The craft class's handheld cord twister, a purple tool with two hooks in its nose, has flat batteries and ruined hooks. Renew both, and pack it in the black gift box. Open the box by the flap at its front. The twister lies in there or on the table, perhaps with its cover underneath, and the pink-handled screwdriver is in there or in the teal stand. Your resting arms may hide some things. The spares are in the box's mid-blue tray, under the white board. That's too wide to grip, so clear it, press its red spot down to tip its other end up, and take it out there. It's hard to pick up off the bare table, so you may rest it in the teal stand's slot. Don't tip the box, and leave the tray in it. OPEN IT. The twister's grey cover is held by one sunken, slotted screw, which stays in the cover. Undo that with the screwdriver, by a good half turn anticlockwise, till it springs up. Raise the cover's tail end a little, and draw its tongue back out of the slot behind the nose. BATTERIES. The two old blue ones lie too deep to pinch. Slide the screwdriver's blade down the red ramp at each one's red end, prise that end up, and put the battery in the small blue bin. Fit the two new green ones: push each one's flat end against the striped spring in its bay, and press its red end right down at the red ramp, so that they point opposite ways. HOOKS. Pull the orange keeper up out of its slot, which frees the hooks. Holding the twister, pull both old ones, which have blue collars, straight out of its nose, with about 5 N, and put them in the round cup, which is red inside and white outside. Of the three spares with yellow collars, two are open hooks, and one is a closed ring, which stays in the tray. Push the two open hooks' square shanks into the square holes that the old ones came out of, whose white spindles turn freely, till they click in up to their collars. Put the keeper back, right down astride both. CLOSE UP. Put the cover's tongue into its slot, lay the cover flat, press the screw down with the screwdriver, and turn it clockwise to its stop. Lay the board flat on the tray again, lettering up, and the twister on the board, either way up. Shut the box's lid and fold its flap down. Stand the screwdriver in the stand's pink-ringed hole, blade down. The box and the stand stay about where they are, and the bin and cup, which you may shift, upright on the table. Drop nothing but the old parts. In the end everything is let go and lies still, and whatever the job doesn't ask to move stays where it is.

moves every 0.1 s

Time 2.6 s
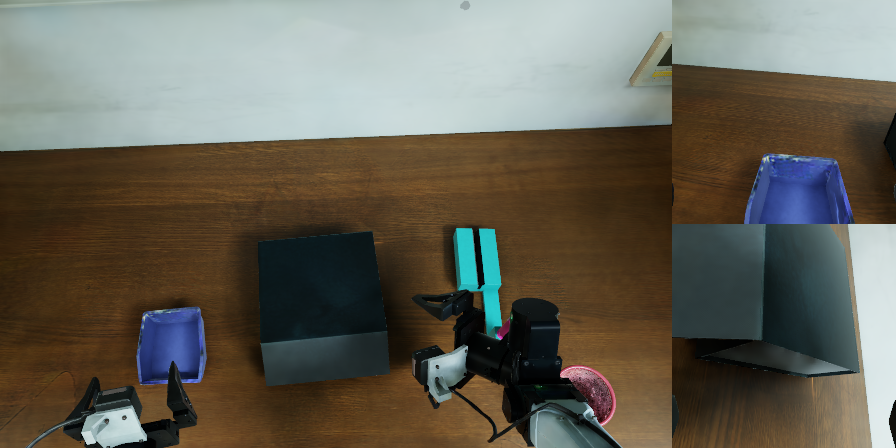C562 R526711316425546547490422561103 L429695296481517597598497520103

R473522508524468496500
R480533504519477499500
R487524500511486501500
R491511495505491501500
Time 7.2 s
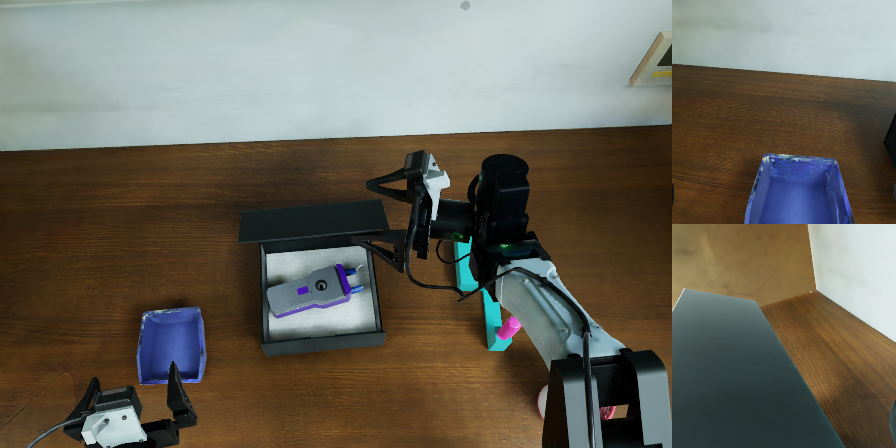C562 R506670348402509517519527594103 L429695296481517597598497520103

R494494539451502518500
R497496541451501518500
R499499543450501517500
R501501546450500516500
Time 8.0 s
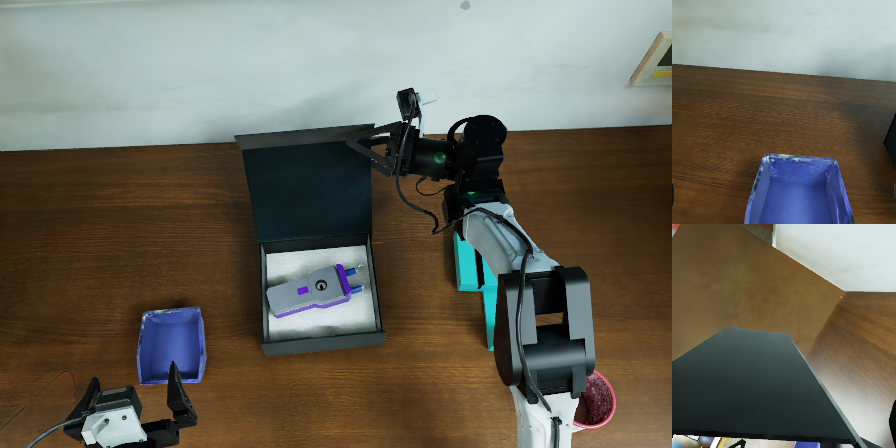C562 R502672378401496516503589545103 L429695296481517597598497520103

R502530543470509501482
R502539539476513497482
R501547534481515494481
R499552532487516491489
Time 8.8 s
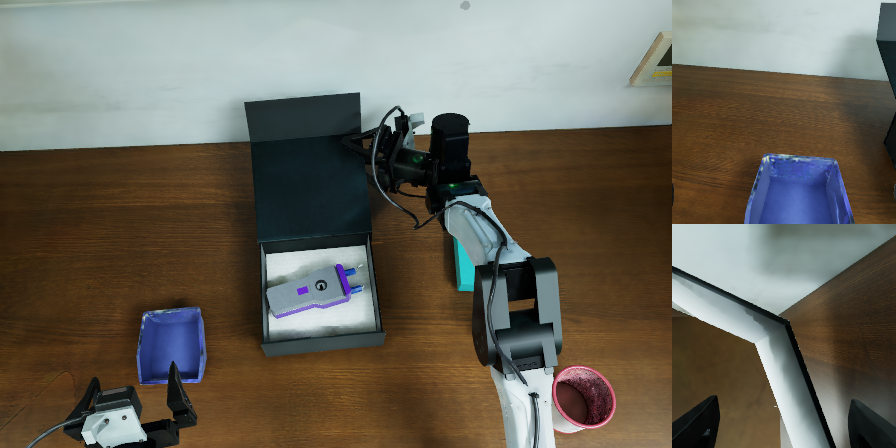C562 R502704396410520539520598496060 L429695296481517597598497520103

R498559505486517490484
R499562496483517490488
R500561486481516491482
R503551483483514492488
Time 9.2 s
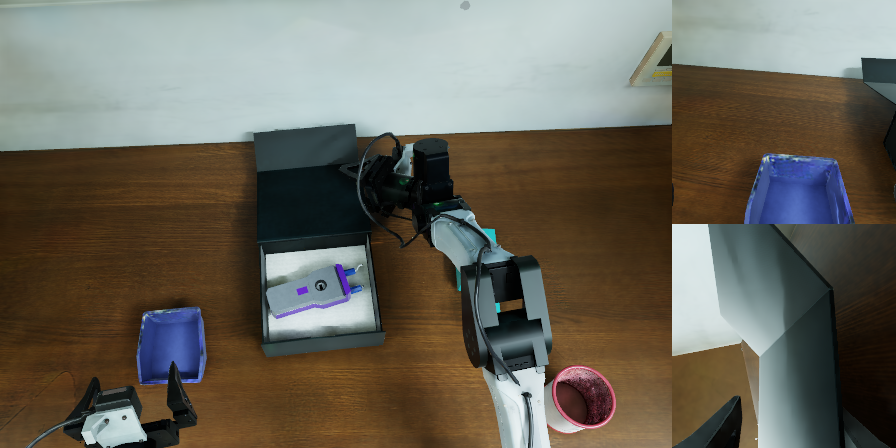C562 R501724394419537546528593475038 L429695296481517597598497520103

R506533480487511495494
R507515479491509497500
R505499486495506498500
R504499490496504498500
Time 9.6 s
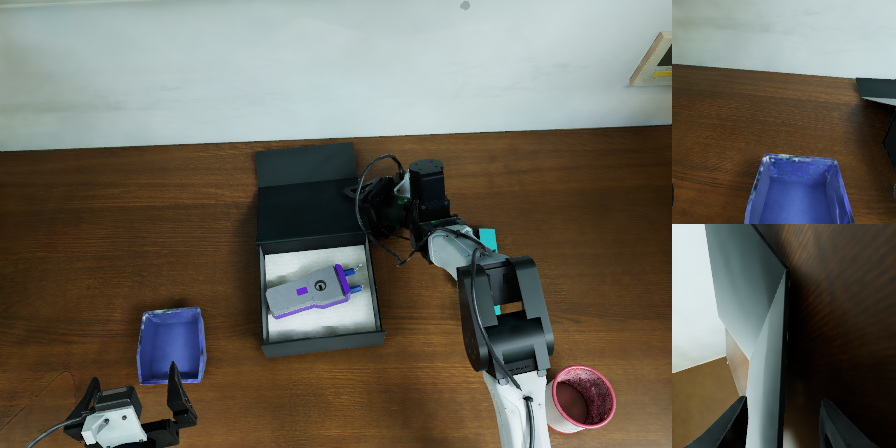C562 R503731389423542548528590465034 L429695296481517597598497520103

R502498495498503498500
R502499495498503498500
R502499495498503498500
R502498495499503498500
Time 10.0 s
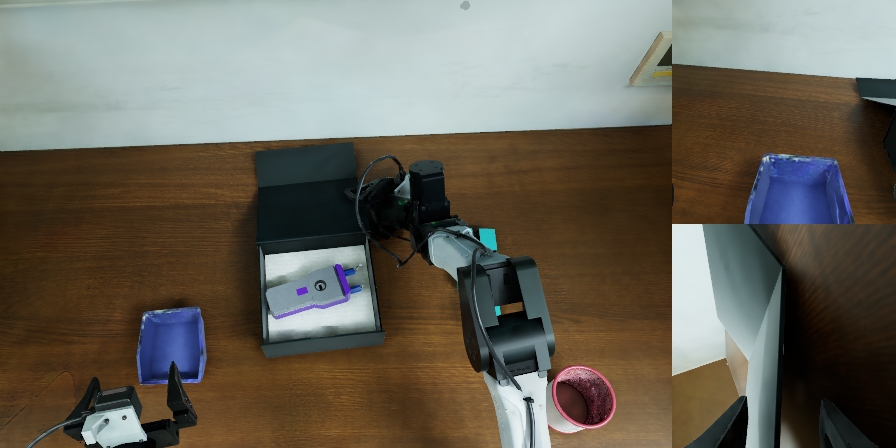C562 R503731389424543548528589464034 L429695296481517597598497520103

R501498496
R501499498
hold
R499498499
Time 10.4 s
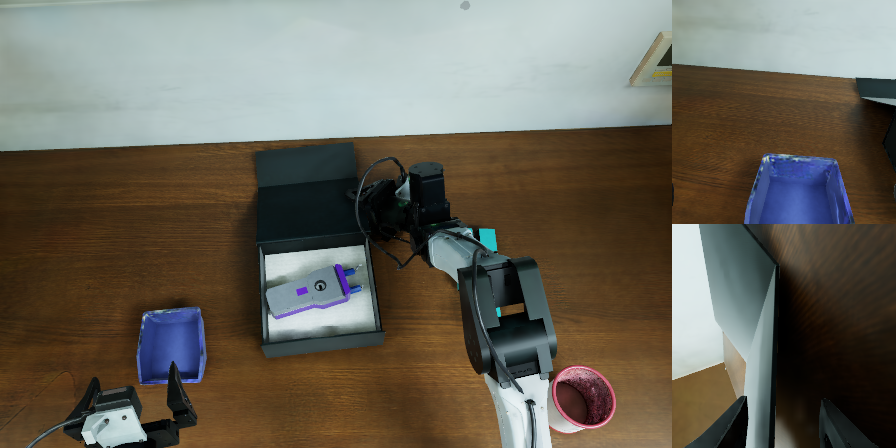C562 R504731388425544549528588463034 L429695296481517597598497520103

R499498499
hold
R499498500
R499498500
R499498500
R499498500
hold
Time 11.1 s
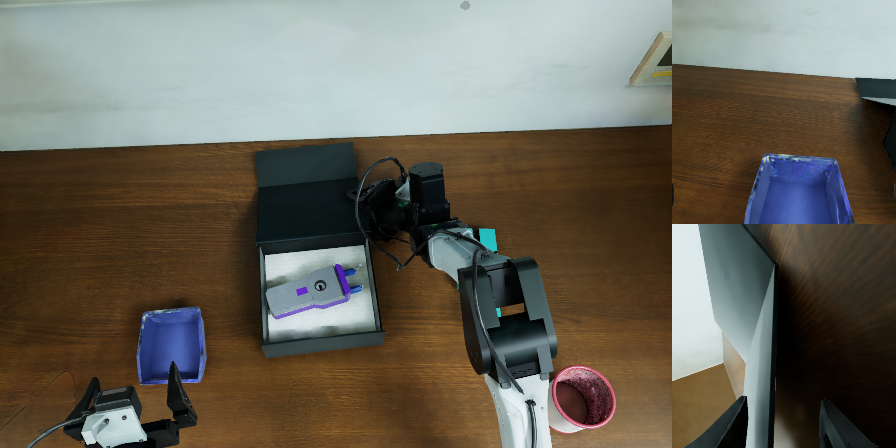C562 R504731388425545549528588463034 L429695296481517597598497520103

R513499501 L506501504495502502463
R528498503 L512502509490504505463
R538492502500499499508 L517500513485506508482
R545486502501499498508 L517490515486506510500
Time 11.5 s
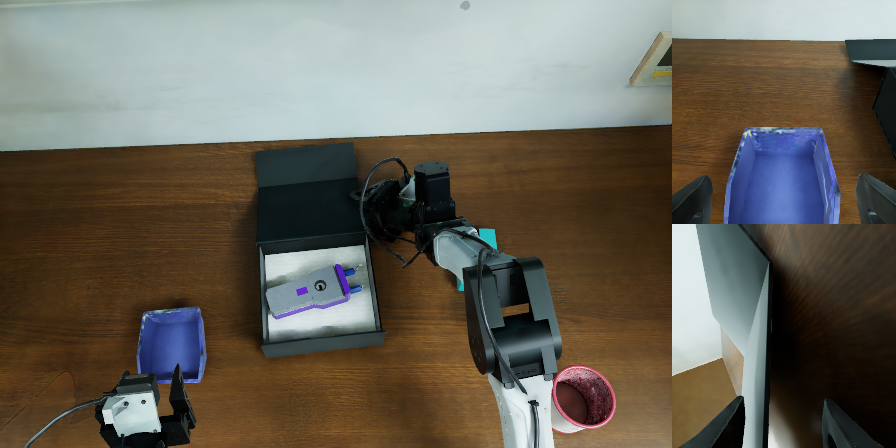C562 R507730387424546547529587461039 L434701298487533594599503513066

R542464500502501496505 L517485518487507512500
R533444496504501494500 L518486519486508513500
R524426492507500491500 L521488521484510514500
R523420491511499489500 L524489523482512515500
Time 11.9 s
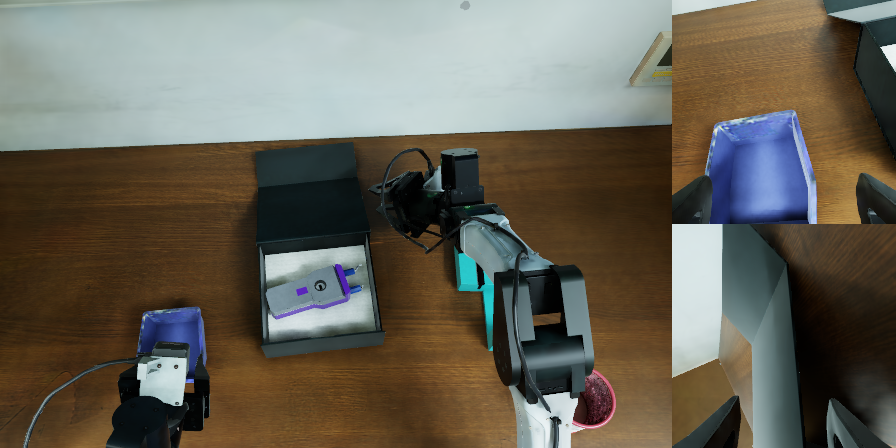C562 R515720383427552544533584456042 L440701302492550586599515501066

R535443477510499480500 L526490525481514516500
R544472463507498473500 L527489527481516516500
R553490456504496467500 L529489528482518516500
R558494457505494465500 L531490529482519516500
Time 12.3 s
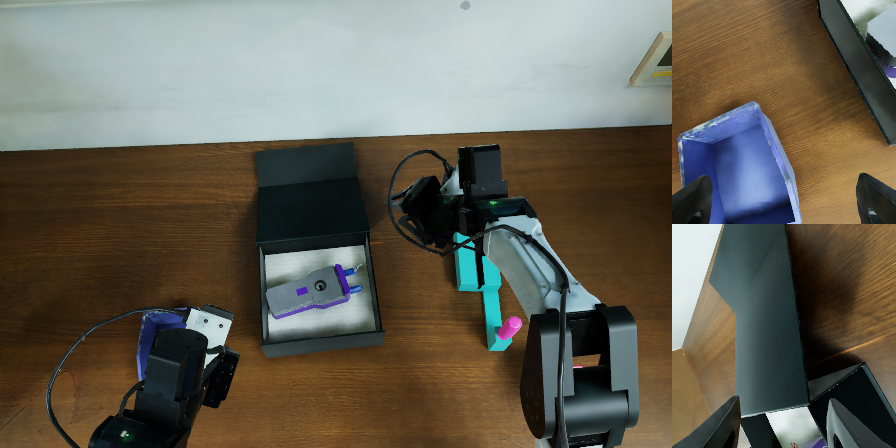C562 R524705366439568540555573459042 L449703309494575565592529475066

R560491459505491464500 L533489529482521514500
R560488458503488464500 L533491529482522513500
R559488457501484464500 L533492528483522512500
R559490457499481465500 L534494527484522511500
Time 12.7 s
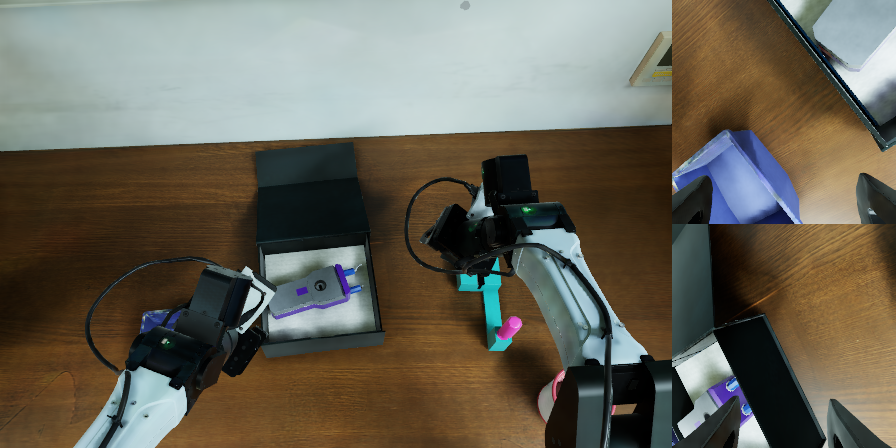C562 R536702349457585531578552464042 L456703315493588547581532452066

R559492455496477467500 L533496526484522510500
R558492455493475468500 L532497525484522509500
R558490456491472471500 L530498524485521508500
R557487458491470473500 L530499523486520507500
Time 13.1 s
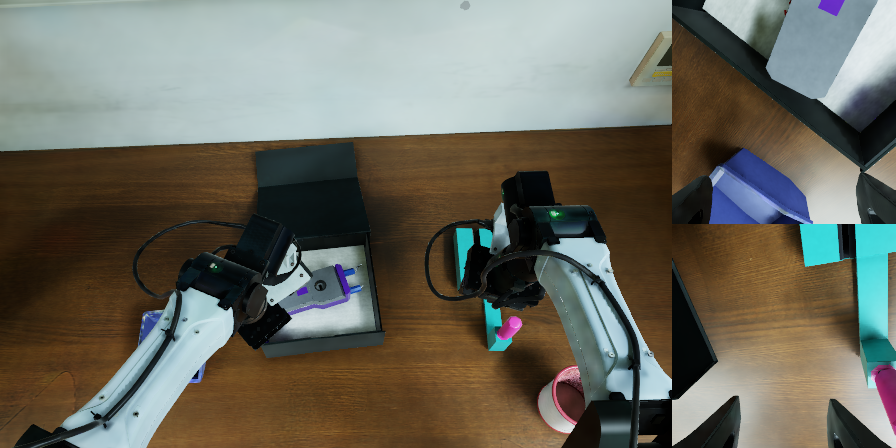C562 R552701326481598505597520484042 L465704322488596524563526427066

R551489470494474478500 L528500521487519506500
R543492480496477482500 L527501520488518505500
R531503491498485488500 L526502519488517505500
R522513497499492493500 L525503518489516504500
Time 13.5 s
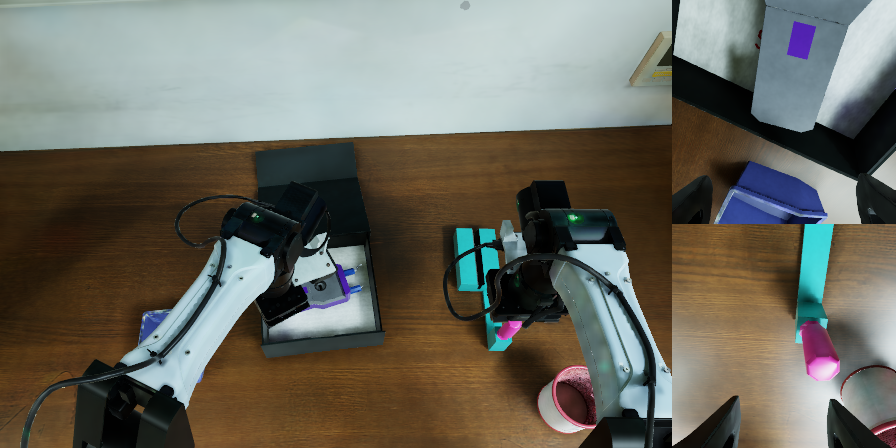C562 R561701318495600497600505506042 L472705328483598510548517414066

R516513499499497496500 L524507518489516504500
R513506501500499497500 L523511516489515504500
R511502503 L520516514490513503500
R511501504 L517520510490511503500
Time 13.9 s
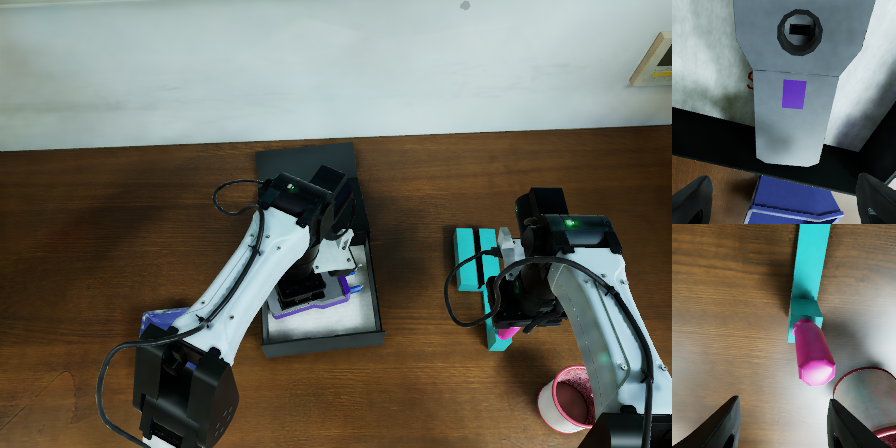C562 R562703317497600496600503508042 L477708332478597500537509407066

R511501504 L511521506492507502500
R510500504 L509522504493504501500
R508501503 L506514502495503500500
R505500503 L506507502497502499500
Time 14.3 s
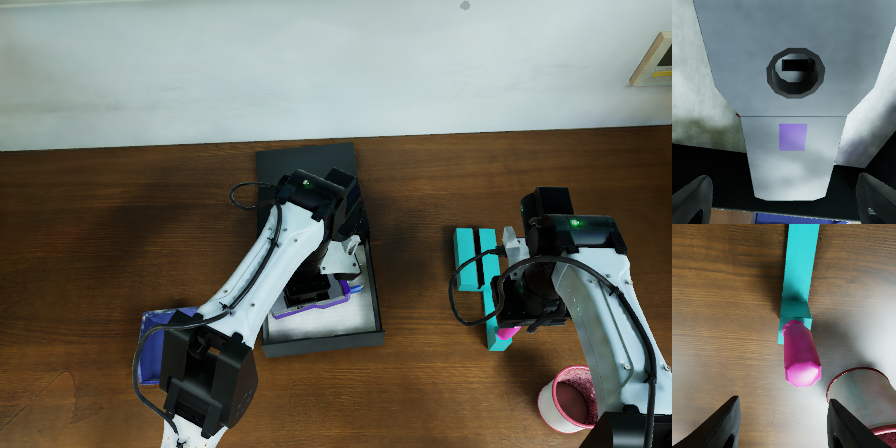C562 R564703318498600497600502508042 L478714333474596492532501405066

R503500502 L506502501
R502500502 L506501501
L505502501
L505502501
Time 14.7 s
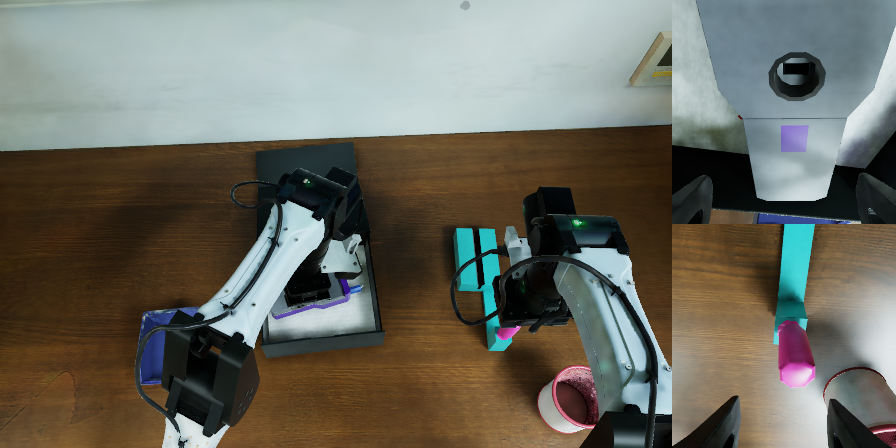C562 R565703318499600497600502508042 L478714334474596493531501405066

L504503500
L503503499
L502502499
hold
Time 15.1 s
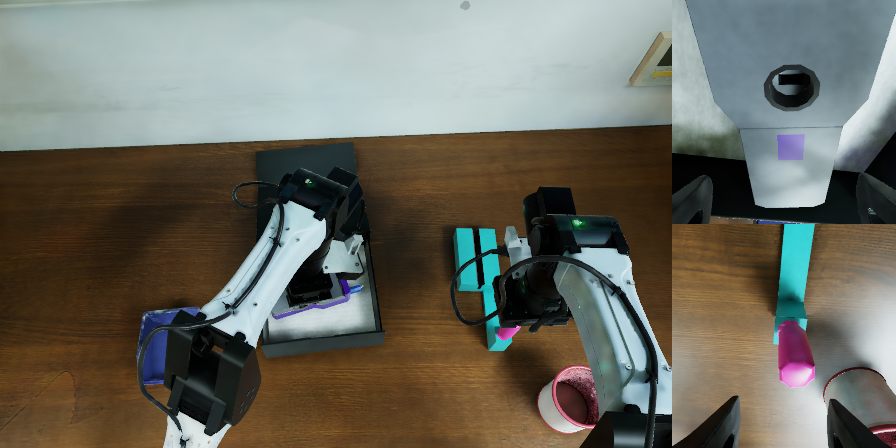C562 R565703318499600497600502508042 L479715333475597492531500405066

hold
hold
hold
hold
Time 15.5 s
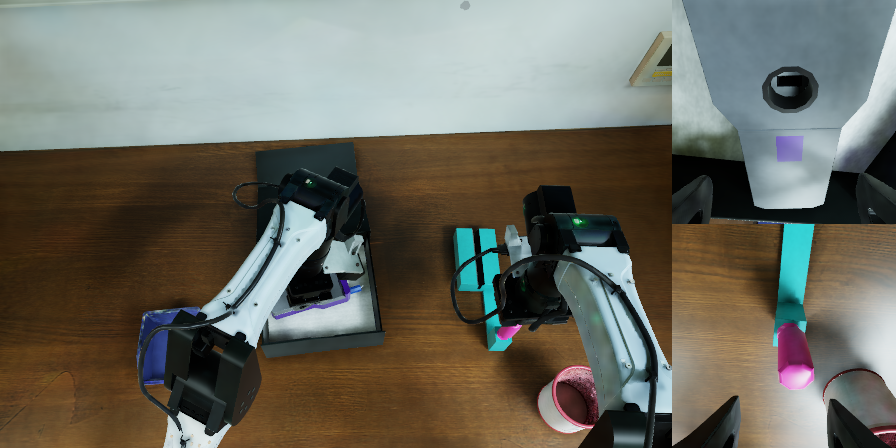C562 R565703318499600497600502508042 L479715333475597492531500405066

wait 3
R501504500500501501500
R502506500
R502509500500501502500
R502511498499501503500
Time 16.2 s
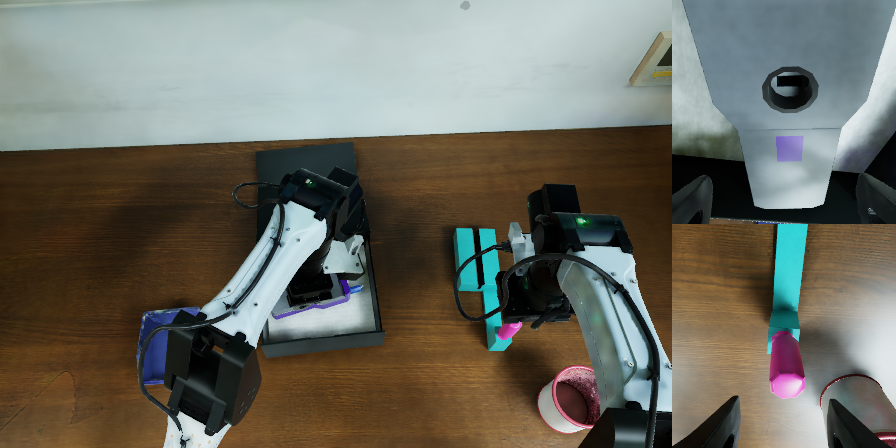C562 R566703320499600500600501506042 L479715333475597492531500405066

R502514495498501503500
R500514493497500504500
R497513491497500503500
R495511492497499503500
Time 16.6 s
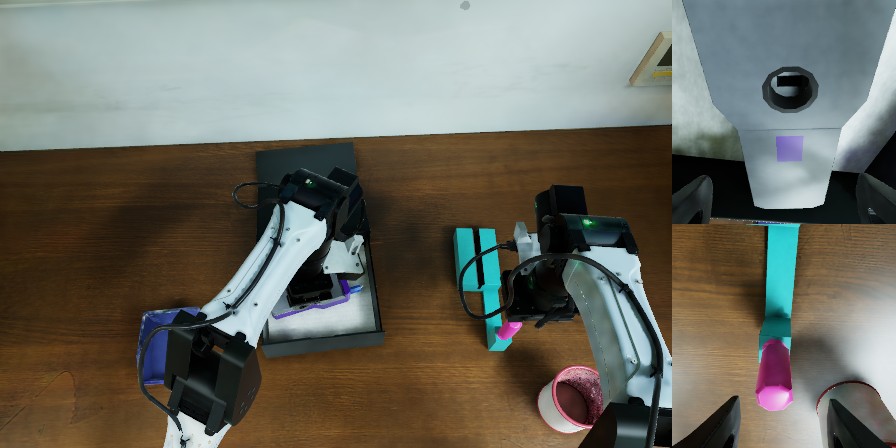C562 R568705321498600501600502505042 L479715333475597492531500405066

R495510491497499503500
R495508492497499503500
R495508491497500502500
R496506494
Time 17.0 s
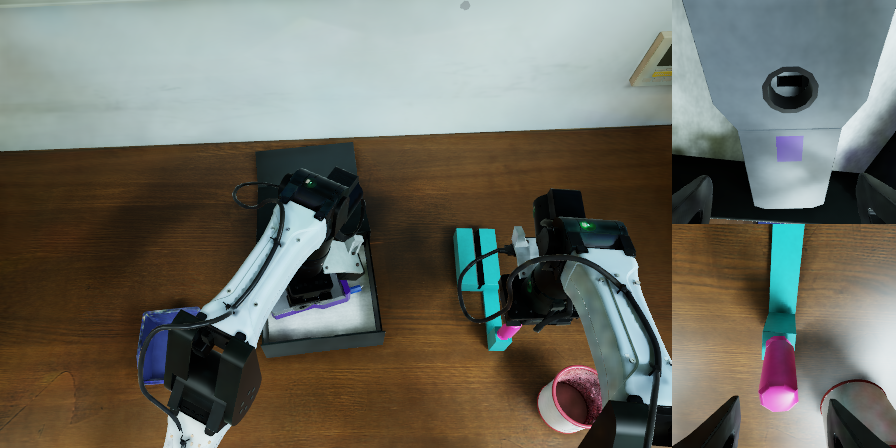C562 R567706319497600499600503505042 L479715333475597492531500405066

R497503496
R498501499
hold
hold
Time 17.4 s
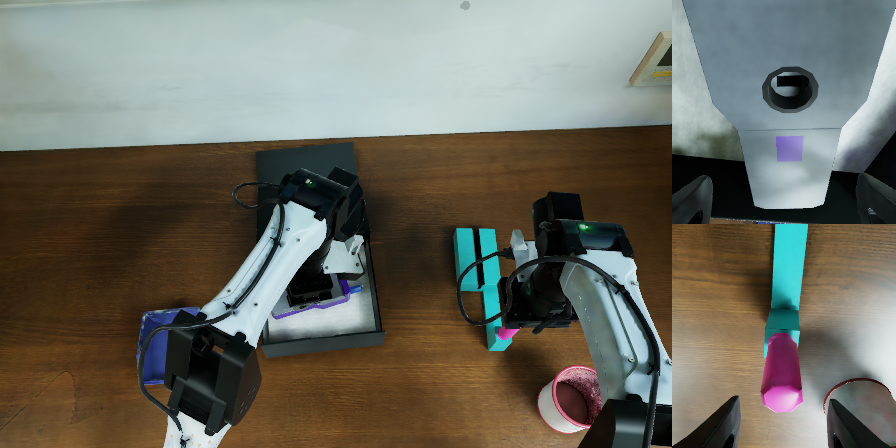C562 R567707318496600498600504505042 L479715333475597492531500405066

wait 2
R500504500500502500500
R499509500500504500500
R499513499499506501500
R499514498499508501500
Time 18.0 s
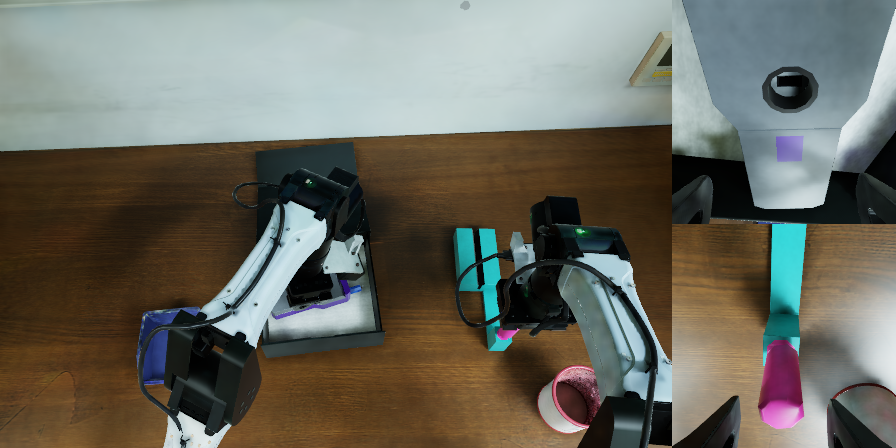C562 R567709319496600499600504503042 L479715333475597492531500405066

R499510498499506501500
R499510498498506500500
R499510499499506500500
R499511499499506500500
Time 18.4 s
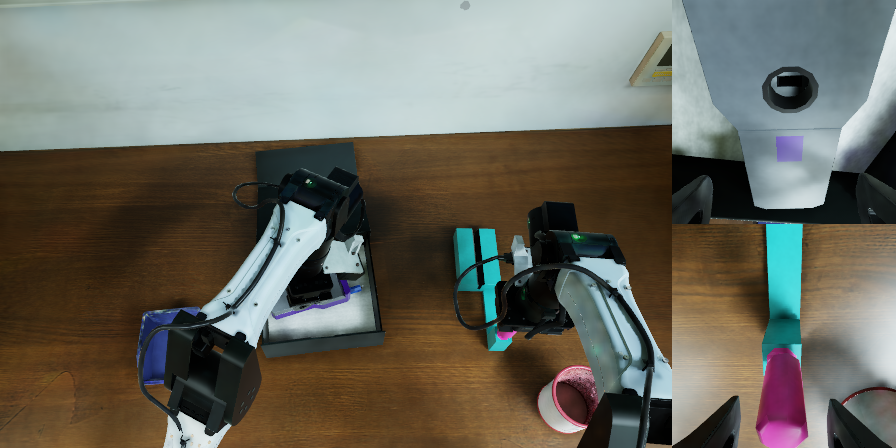C562 R566713319495600499600505496042 L479715333475597492531500405066

R499511498498505500500
R499511499498505500500
R499512499498505500500
R499511498498504500500
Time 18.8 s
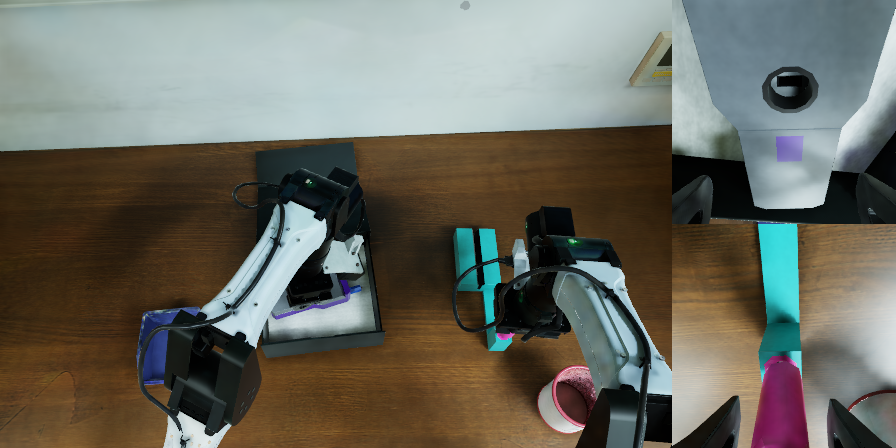C562 R566715319495600500600505492042 L479715333475597492531500405066

R499508498498503500500
R499505499
R499504500
R499504500
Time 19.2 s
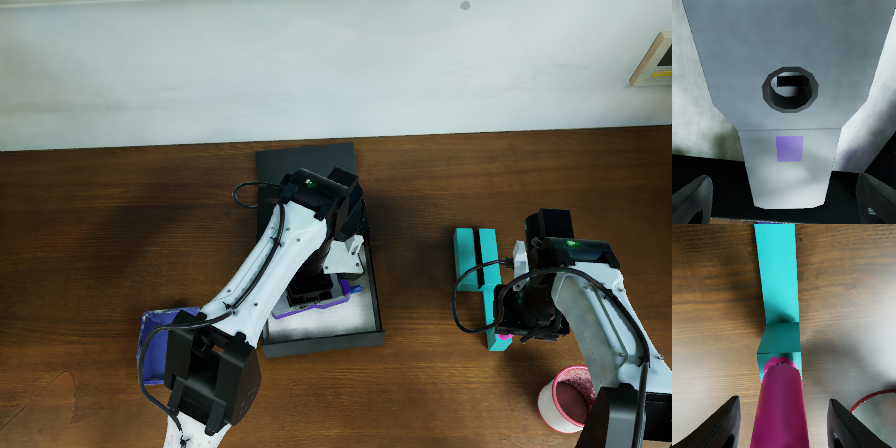C562 R566716318495600499599505490042 L479715333475597492531500405066

R499503500
R499503500
hold
hold
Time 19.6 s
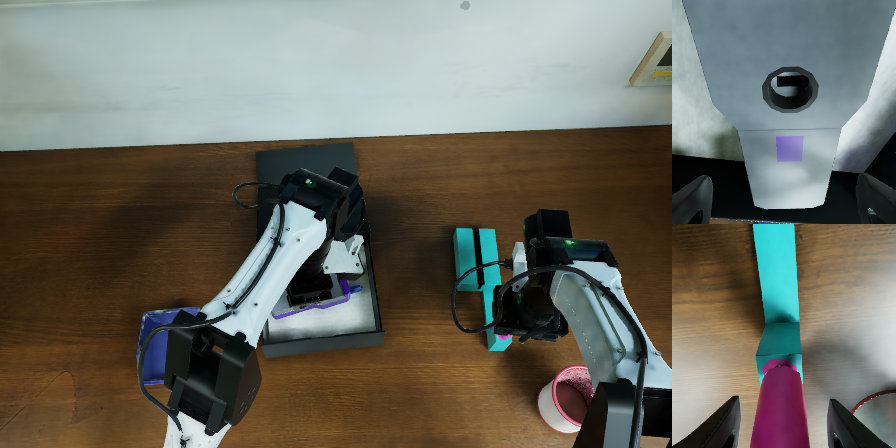C562 R566717318495600498599505489042 L479715333475597492531500405066

hold
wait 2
R500499500500500500467
R500499500500500500467
R500499500500500500485
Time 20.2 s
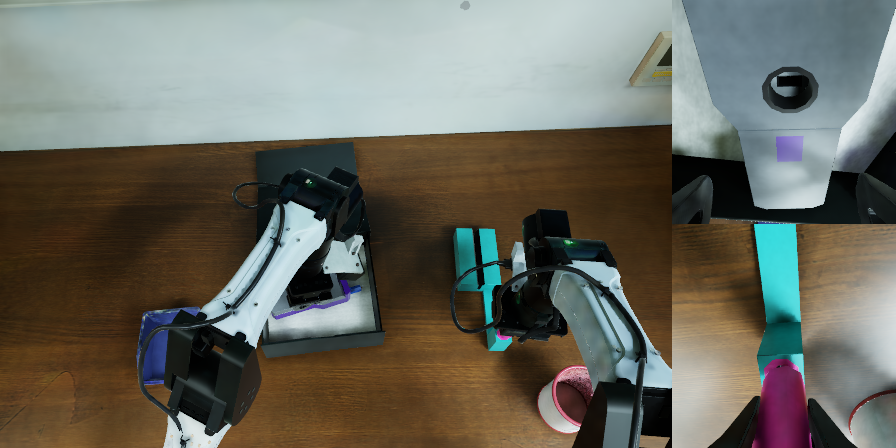C562 R566717318495600498599505489022 L479715333475597492531500405066

R500499501500500500488
R500499500500500500488
R500499501500500500488
R501492505503500500490
R501485510506500500490
R501473510506500500490
